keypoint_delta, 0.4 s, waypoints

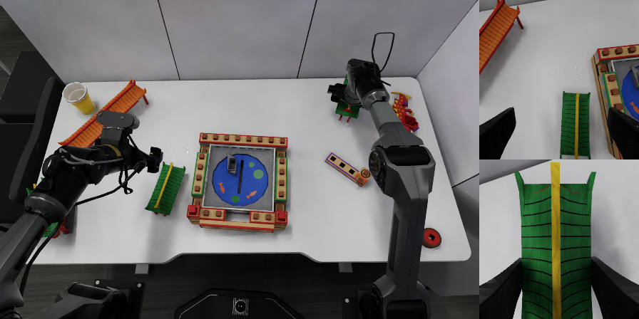R 324 792 565, 18 92 34, 94 -5 -35, 66. L -249 647 321, 10 85 51, 98 0 -19, 98. Camera 852, -2 91 42, 100 2 0

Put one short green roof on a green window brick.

R390470392611485485530457526 L500500500505500499496500501
